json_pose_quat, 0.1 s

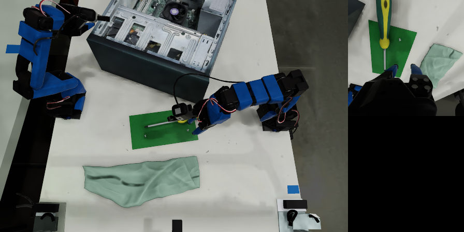R -83 -60 93, -13 39 -91, -90 -43 -6, 24. L 159 223 220, 65 -36 -67, -69 11 -72, 16. Camera -266 5 678, 34 -2 -94, 5 -100 4
{"right": {"position": [-0.083, -0.060, 0.093], "rotation": [0.136, -0.831, 0.514, 0.162], "gripper": 0.024}, "left": {"position": [0.159, 0.223, 0.220], "rotation": [0.162, -0.554, 0.727, -0.372], "gripper": 0.016}}

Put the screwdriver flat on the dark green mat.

{"right": {"position": [-0.086, -0.065, 0.099], "rotation": [0.141, -0.833, 0.507, 0.170], "gripper": 0.025}, "left": {"position": [0.159, 0.223, 0.219], "gripper": 0.017}}
